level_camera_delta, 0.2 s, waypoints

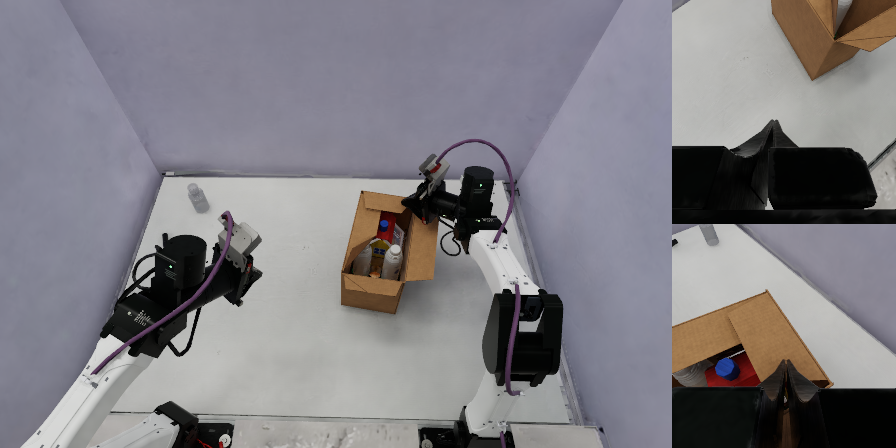R 163 765 590, -74 27 62, 64 1 77, 0. L -162 696 360, 58 48 66, 75 0 -66, 0. Camera 980, -1 83 56, 100 1 0

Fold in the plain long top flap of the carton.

R498485492501499500500 L495512498498499502500
